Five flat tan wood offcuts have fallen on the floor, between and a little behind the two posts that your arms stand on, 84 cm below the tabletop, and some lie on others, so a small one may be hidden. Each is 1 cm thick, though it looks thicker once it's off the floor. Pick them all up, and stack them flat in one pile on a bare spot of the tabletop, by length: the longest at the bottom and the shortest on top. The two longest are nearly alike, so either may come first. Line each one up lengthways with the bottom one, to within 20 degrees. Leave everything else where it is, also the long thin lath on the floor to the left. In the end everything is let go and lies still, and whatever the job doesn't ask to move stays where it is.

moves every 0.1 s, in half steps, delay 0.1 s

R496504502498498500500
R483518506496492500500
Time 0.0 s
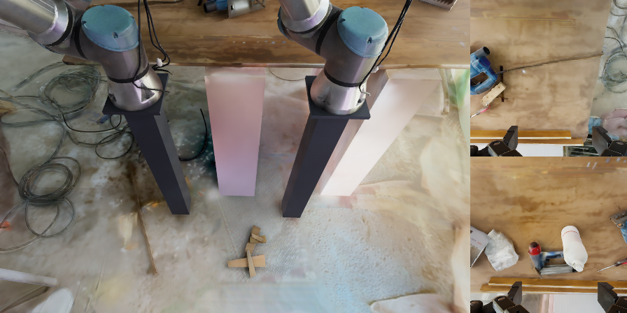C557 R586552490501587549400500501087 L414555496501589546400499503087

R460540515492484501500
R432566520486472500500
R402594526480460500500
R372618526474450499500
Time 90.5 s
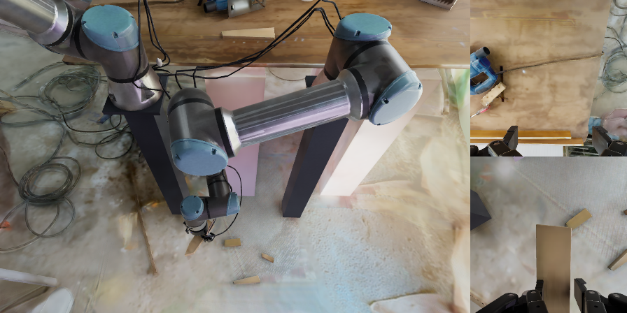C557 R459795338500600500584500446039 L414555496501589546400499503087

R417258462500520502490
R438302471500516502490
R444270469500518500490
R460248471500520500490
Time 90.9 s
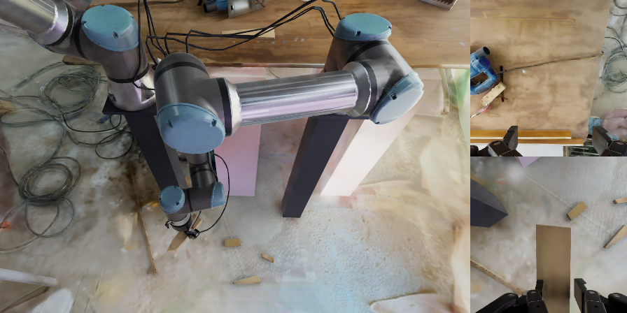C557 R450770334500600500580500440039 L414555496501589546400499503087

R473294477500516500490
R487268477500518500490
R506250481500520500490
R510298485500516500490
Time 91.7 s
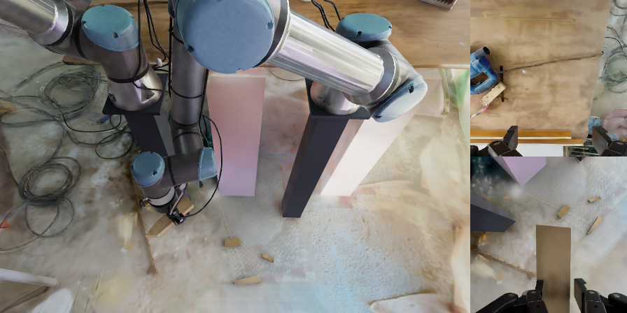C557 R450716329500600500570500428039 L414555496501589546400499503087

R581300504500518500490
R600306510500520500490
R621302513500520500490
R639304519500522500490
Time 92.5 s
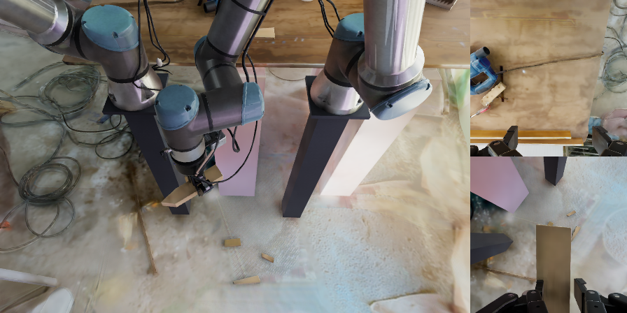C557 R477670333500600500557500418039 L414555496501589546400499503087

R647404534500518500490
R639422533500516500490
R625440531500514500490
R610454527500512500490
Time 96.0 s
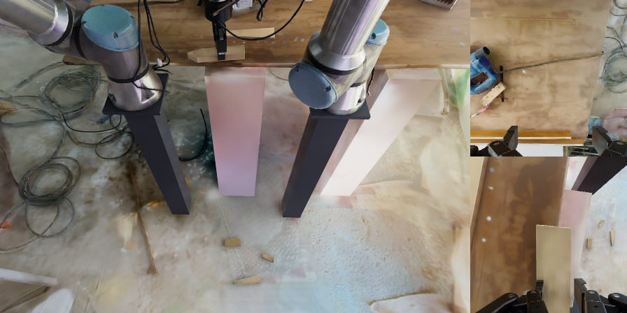C557 R489644436500600500511500401039 L414555496501589546400499503087

R619478695500522500490
R619480669500520500490
R610482638500516500490
R594486607502514500490
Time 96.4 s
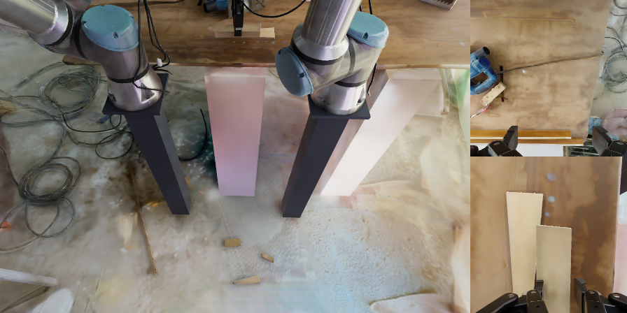C557 R503642459500600500502500400039 L414555496501589546400499503087

R570488576502510500490
R546492549
R528494529
R514496516
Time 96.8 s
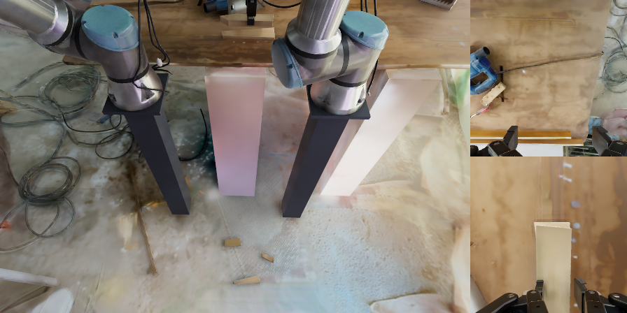C557 R511641467500600500498500400039 L414555496501589546400499503087

R507498509
R503498506
hold
hold
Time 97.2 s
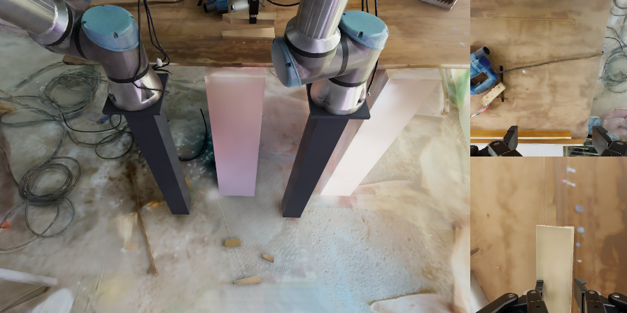C557 R512640468500600500497500400039 L414555496501589546400499503087

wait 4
R498510498
R500520498
R500528498
R500534498
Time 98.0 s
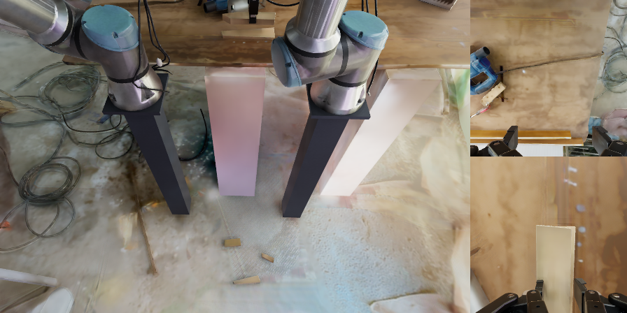C557 R512641468500600500498500400039 L414555496501589546400499503087

R500536498
R500538498
R500538500
R500536500
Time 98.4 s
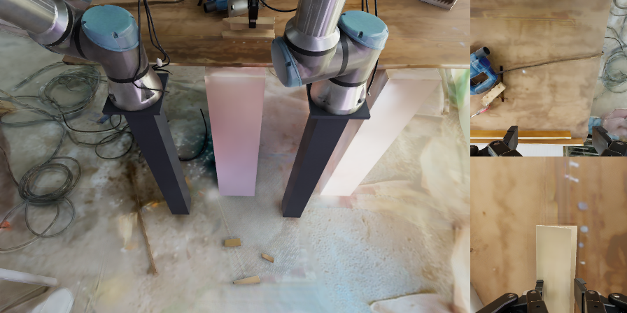C557 R512646468500600500498500400039 L414555496501589546400499503087

R502532500
R502528500
R502522498
R502518498
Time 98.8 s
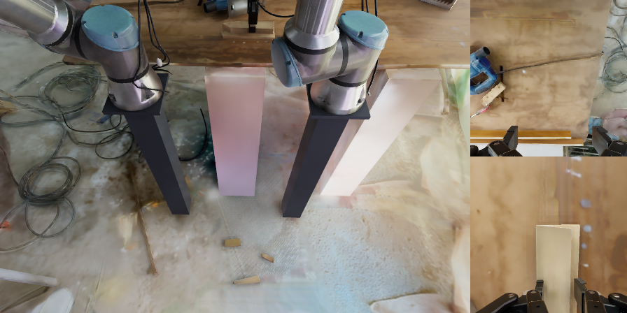C557 R512649468500600500498500400039 L414555496501589546400499503087

R502512500500500500522
R500508500500500500522
R500504500500500500522
R500502500500500500522
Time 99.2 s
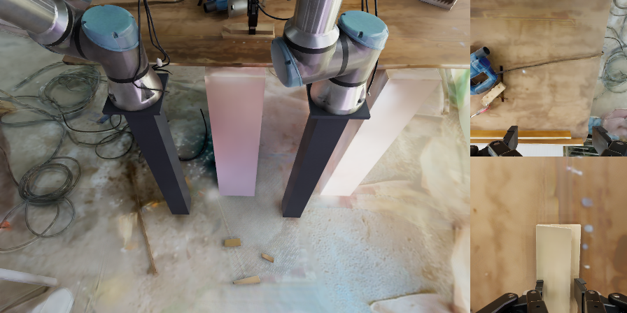C557 R512651468500600500498500400040 L414555496501589546400499503087

R500502500500500500521
R502502500500500500505
hold
hold
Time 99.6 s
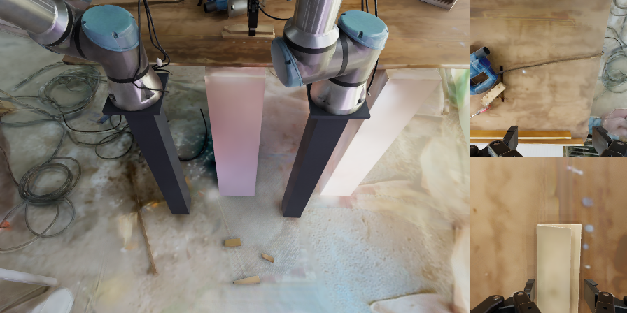C557 R512651468500600500498500400061 L414555496501589546400499503087

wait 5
R498492500
R498484500
R498476500
R498468500
R498464500
R498462500
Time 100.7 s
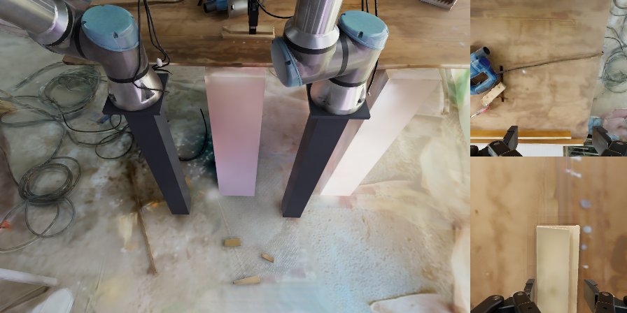C557 R512648468500600500498500400061 L414555496501589546400499503087

R498460500
R498460500
R498460500
R498458500
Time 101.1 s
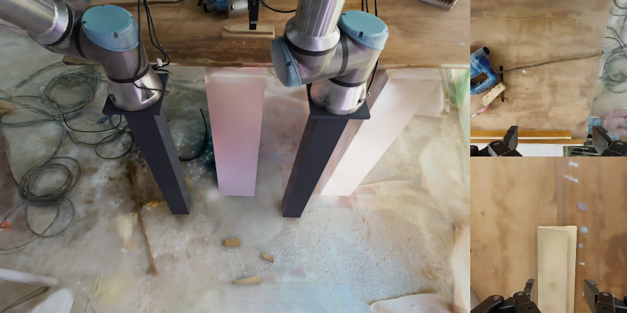C557 R512644468500600500498500400061 L414555496501589546400499503087

R500468500
R500478500
R500486500
R498492502
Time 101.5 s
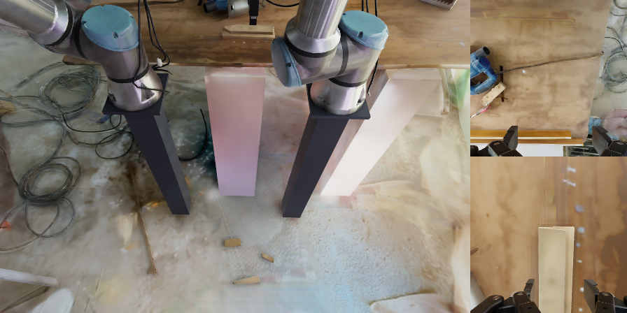C557 R512641468500600500498500400061 L414555496501589546400499503087

R498494502
R498496502
hold
hold
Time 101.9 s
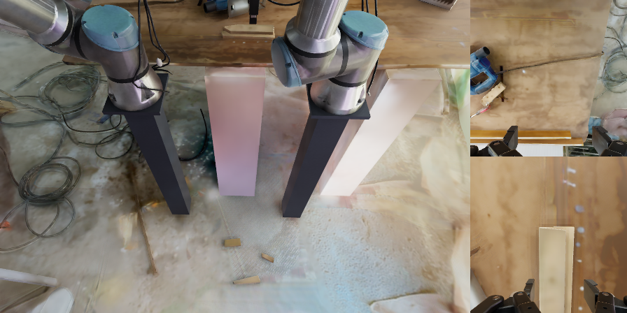C557 R512640468500600500498500400061 L414555496501589546400499503087

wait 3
R495502495
R484504484
R463506464
R442510439500498500500
R420514409
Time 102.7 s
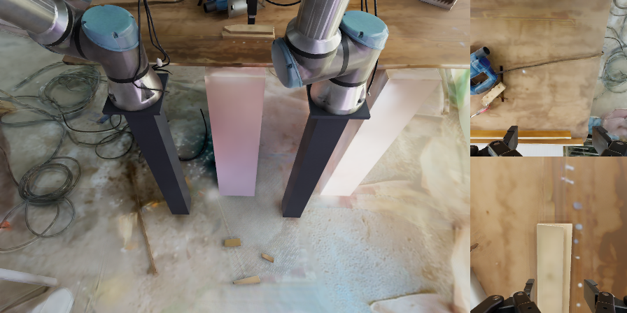C557 R509640466500600501498501400061 L414555496501589546400499503087

R402518377498496500500
R391522346
R385524317498496500500
R387526288498496500500
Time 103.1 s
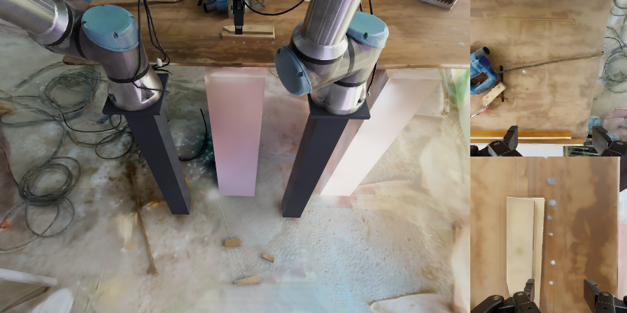C557 R497642451500600500499500400061 L414555496501589546400499503087

R398528261500494500500
R428522309
R445524293
R461524279500496500500
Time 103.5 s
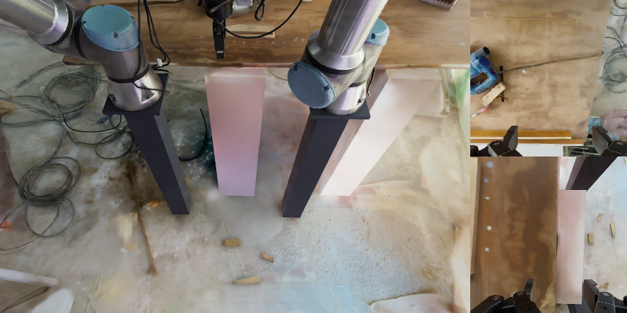C557 R485644426500600500501500400061 L414555496501589546400499503087

R478526251
R489522298
R508524285500496500500
R528524281
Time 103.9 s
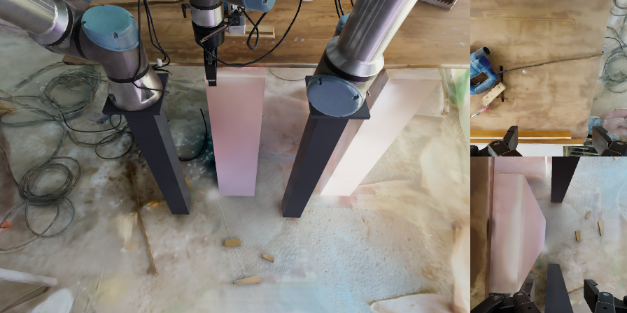C557 R482647399500600500503500400061 L414555496501589546400499503087

R548526264500494500500
R571526260500494500500
R588526268500494498500
R603524286
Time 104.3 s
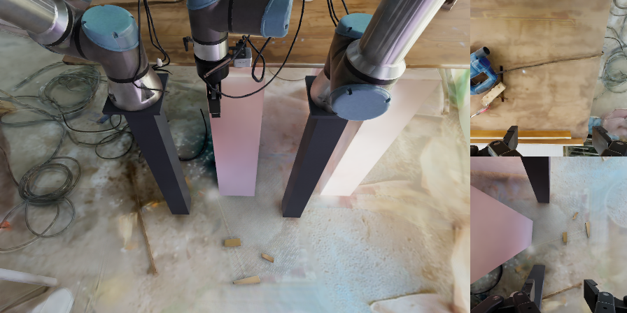C557 R487650371499600500505500400061 L414555496501589546400499503087

R610522311500496498500
R609520338
R601518367
R586514397500496500500
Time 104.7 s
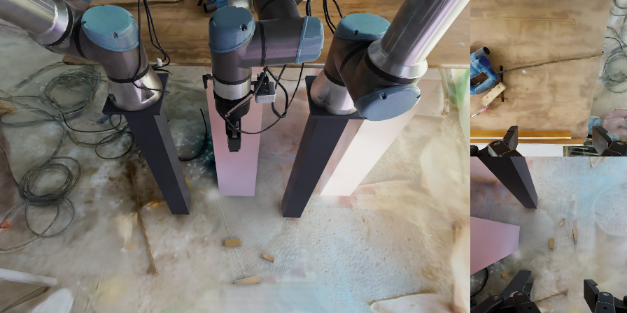C557 R499652349500600500506500400061 L414555496501589546400499503087

R566510428
R545508456
R527506477
R515504488
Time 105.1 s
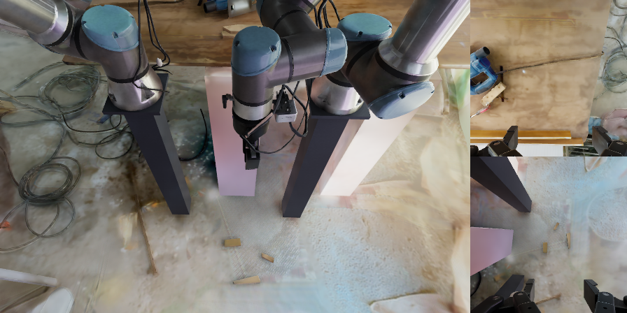C557 R507653340500600500508500400061 L414555496501589546400499503087

R507504495
R504502498
hold
hold
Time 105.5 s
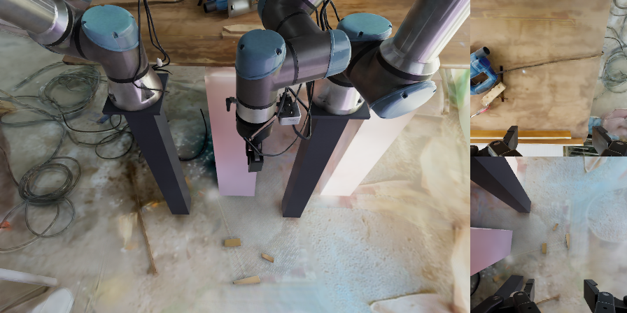C557 R508653340500600500508500400061 L414555496501589546400499503087

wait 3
R496500500
R487502495
R474504487
R455508477
R435514466
R418522456
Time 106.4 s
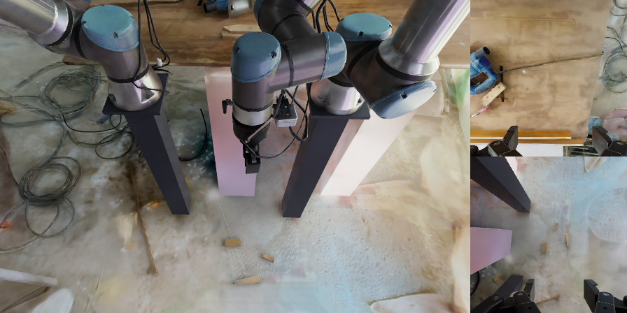C557 R504654338500600500508500400061 L414555496501589546400499503087

R400532444
R385546431
R371562421
R362584412500498500500
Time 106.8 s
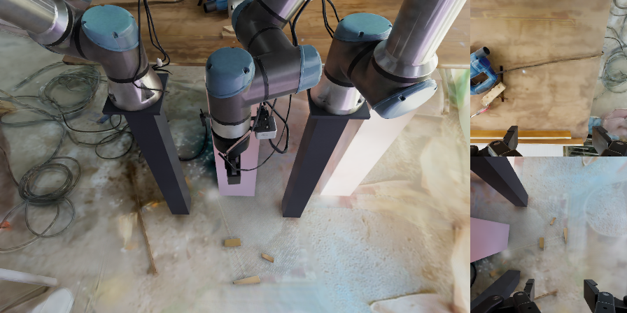C557 R492658331500600500508500400061 L414555496501589546400499503087

R357606403
R354632395
R357658386500496500500
R363686382
